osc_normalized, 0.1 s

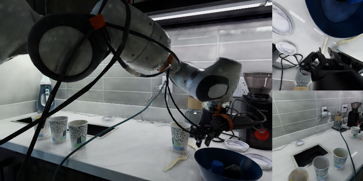R 800 -40 49, 12 30 -95, -94 34 -1, 31. Camera 254 -402 327, 52 85 -10, 85 -53 0

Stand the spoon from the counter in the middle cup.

[0.004, 0.007, -0.015, 0.002, 0.003, 0.000, 0.26]
